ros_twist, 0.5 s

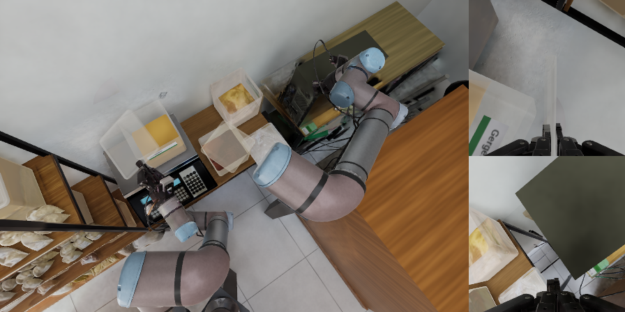R 215 -659 343, 31 -1 -95, -82 -51 -26, 1. L 579 21 397, 95 -29 9, 5 44 90, 8. Camera 161 5 1268, 17 -23 -96, -80 -60 0

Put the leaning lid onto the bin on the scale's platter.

right_twist: {linear: {x: 0.000, y: 0.000, z: 0.000}, angular: {x: 0.00, y: 0.00, z: 0.00}}
right_gripper: {position: 0.000}
left_twist: {linear: {x: -0.009, y: -0.049, z: 0.001}, angular: {x: 0.31, y: -0.04, z: -0.02}}
left_gripper: {position: 0.000}
